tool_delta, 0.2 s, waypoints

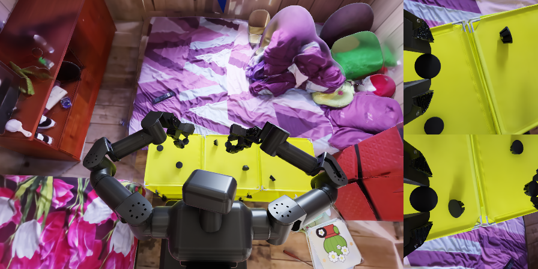R 157 1104 381, -52 85 9, 17 1 98, 39. L -84 1099 400, 32 94 -11, -34 1 -94, 39. Camera 1181, 1 93 37, 100 -1 0

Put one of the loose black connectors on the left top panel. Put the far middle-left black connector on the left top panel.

R601479562504501493461 L448583481503500491461
